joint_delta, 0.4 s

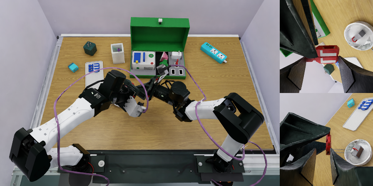R joints 44 98 39 63 -18 45, 284 71 185, 47 88 6, 66 -31 -68, 26. L joints -39 69 53 -29 3 94, 292 107 175, 51 -49 -71, -51 49 -71, 61. Camera -172 50 947, 49 0 -87, 0 -100 0

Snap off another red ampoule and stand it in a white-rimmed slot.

R511532533470520498501 L503500499500503504459
